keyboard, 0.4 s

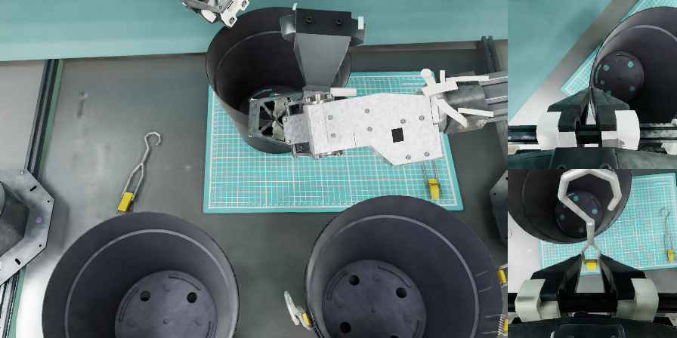R 61 540 344, 3 83 56, 100 2 -7, 23. L -58 587 574, 41 90 13, 68 -21 -70, 1. Camera 767, -2 89 45, 100 2 0

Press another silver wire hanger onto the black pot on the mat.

R> a20 r9 w4 i13 e1 l2 x23 L> x1
